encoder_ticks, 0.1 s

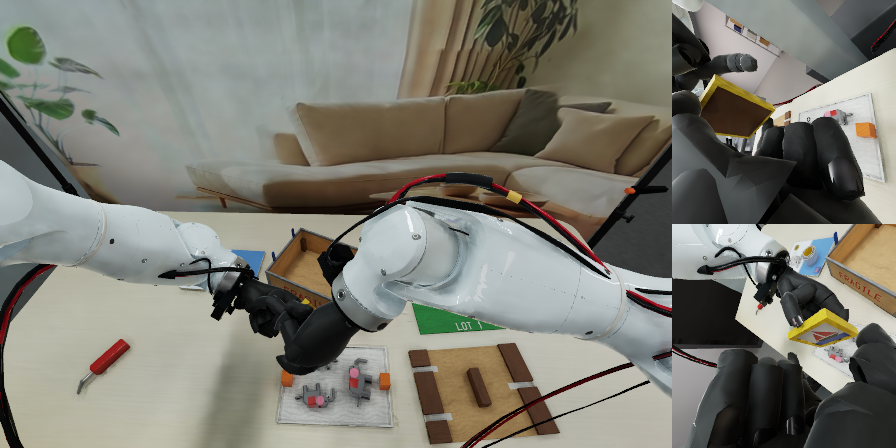R joints -26 -51 18 -121 -151 -45 -61, 316 57 266, 61 27 -74, 66 -69 29, 81, tips -39 -101 204, -35 -202 198, -20 -127 109, -5 -129 101, 11 -125 93. L joints -11 -66 67 -78 -97 -30 -54, 316 67 212, -73 -63 26, 0 -38 -92, 70, tips -47 88 193, -42 172 193, -33 122 110, -15 126 104, -3 128 97. Camera 82 -11 704, 72 1 -70, 0 -100 -1
1756,1471,2253,676,330,1531,1358,81,-39,-101,204,-35,-202,198,-20,-127,109,-5,-129,101,11,-125,93,1927,1296,2811,1160,944,1709,1435,70,-47,88,193,-42,172,193,-33,122,110,-15,126,104,-3,128,97

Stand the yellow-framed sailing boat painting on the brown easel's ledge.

1766,1463,2232,694,337,1539,1373,84,-38,-101,204,-34,-202,198,-20,-127,109,-5,-129,101,11,-125,92,1927,1296,2811,1160,944,1709,1435,57,-48,88,193,-42,172,193,-33,122,110,-15,126,104,-3,128,97
